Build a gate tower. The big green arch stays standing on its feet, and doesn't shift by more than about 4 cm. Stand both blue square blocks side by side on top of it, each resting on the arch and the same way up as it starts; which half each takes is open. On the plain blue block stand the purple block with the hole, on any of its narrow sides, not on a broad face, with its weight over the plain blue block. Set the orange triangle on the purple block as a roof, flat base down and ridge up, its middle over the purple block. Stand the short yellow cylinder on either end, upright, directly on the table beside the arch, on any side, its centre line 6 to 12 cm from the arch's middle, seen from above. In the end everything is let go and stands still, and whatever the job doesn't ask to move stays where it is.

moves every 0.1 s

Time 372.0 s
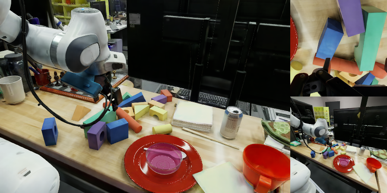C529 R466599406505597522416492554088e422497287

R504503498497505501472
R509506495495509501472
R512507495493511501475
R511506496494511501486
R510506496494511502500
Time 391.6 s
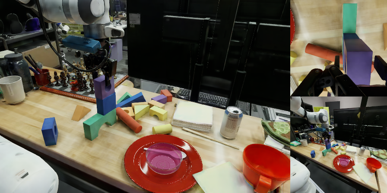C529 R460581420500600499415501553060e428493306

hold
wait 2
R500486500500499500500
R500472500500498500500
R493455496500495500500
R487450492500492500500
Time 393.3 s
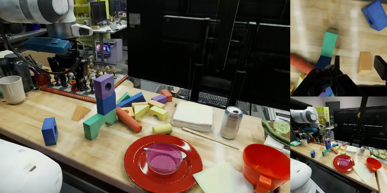C529 R436580408501600498404501529060e422497290

R485517493501493501500
R481523490501492500500
R483521491501493500500
R486516493501493500500
R487515493500492500500
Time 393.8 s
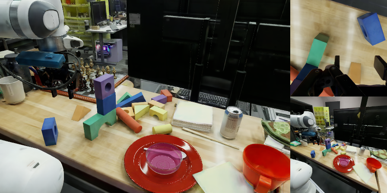C529 R429588404501600499401501517060e423497287

R487514493500492500500
R489513494501493500500
R491512496501493500500
R491512495501492500500
R491510496501492501500
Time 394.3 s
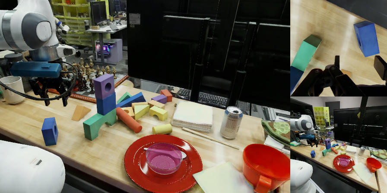C529 R422595401501600499400501501060e424498285

R491510496501492501500
R491510495500492500500
R491510495500493500500
R492511496500493500500
R492511496501492500500
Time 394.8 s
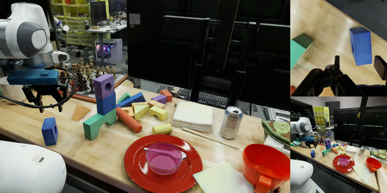C529 R418600399501600499401501487060e425498285

R492510497501492500500
R492508497500494501500
R495507497500496501500
R498504499
R497504499501497500500
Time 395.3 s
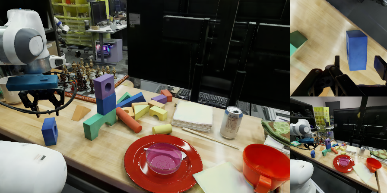C529 R415604397501600500402501479060e426497285

R496505499500496500500
R495506498500496500500
R496506498500496500500
R497504499
R499502500
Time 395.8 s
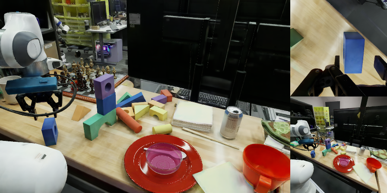C529 R413606396501600500404501473060e427497285

hold
hold
R500506500
R500511500
R500514500
R500513501
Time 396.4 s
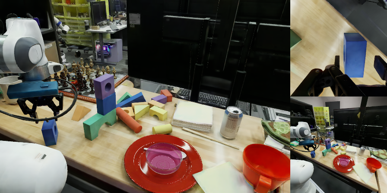C529 R413609396501600500404501473060e427497287

R500512501
R500513500
R500513500
R500511500
R501508501
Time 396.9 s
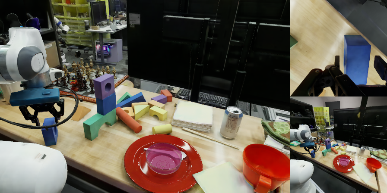C529 R413615396501600500404501473060e427496291

R501507501
R500507500
R500509500
R500506500
R500504501500500500460
